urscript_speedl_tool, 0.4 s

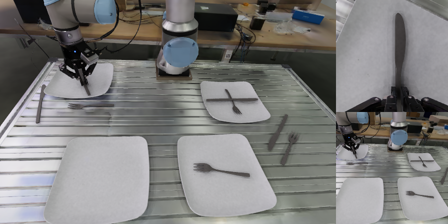R -304 461 604, 0 100 0, 87 0 49, 11. Camera 483, 5 71 70, 100 -7 0

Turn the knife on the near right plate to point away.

speedl(in_tool([-0.001, -0.001, -0.037, 0.00, 0.00, -0.01]), a=5)
rq_move(255)
